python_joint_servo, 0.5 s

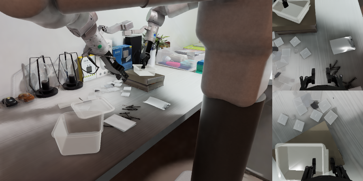R joints 92 36 -116 -73 71 41 39, 489 -144 78, 2 39 -92, 86 -48 -19, 36. L joints -78 62 91 -106 -38 26 -55, 364 123 116, -2 -57 -82, -100 5 -1, 27. Camera -161 605 361, 62 -68 -39, -73 -68 0
right.servo_j([1.605, 0.631, -2.027, -1.267, 1.245, 0.710, 0.689])
right.gripper.move(0.036)
left.servo_j([-1.353, 1.081, 1.594, -1.845, -0.665, 0.455, -0.955])
left.gripper.move(0.027)

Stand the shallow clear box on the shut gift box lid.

right.servo_j([1.674, 0.675, -2.033, -1.305, 1.229, 0.740, 0.738])
left.gripper.move(0.028)
